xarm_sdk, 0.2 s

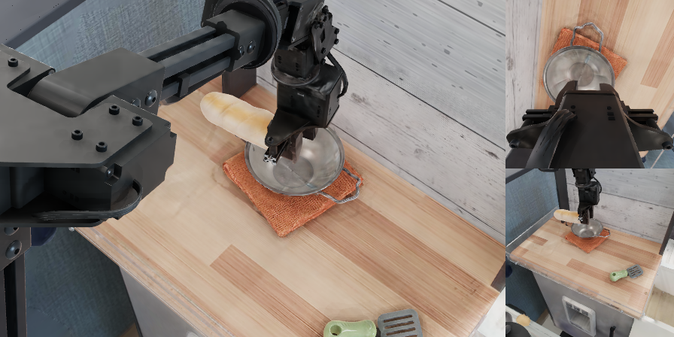R 356 77 87, 3 0 -100, -96 -27 -3, 25. Camera 30 -173 624, 42 39 -82, 68 -74 0
arm.set_servo_cartesian([355.8, 77.1, 87.0, -178.2, -0.2, -74.5])
arm.set_gripper_position(378)

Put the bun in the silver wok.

arm.set_servo_cartesian([373.0, 47.7, 80.2, -179.2, 0.0, -83.2])
arm.set_gripper_position(0)
